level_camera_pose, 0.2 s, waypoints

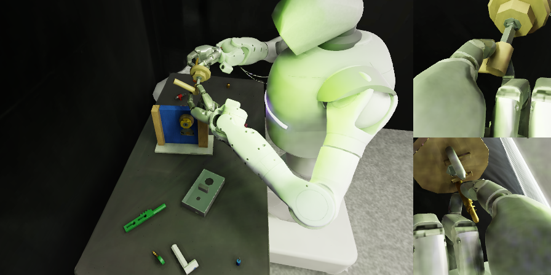R -39 457 822, -26 3 -96, 94 -24 -26, 6, tips -45 -84 193, -43 -96 192, -29 -73 101, -9 -76 96, 11 -84 87. L -39 498 736, -18 -44 88, -41 85 34, 19, tips -43 83 193, -44 111 194, -23 80 98, -2 81 92, 15 86 84. Camera 826, 0 72 70, 100 0 0
R490614455474503404594476474006t500500500i500500500m500500500r500500500l500500500 L490624434482456588459585534019t500500500i500500500m500500500r500500500l500500500

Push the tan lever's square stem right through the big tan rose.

R490615454474503404593476474000 L490624434482456588459585534000
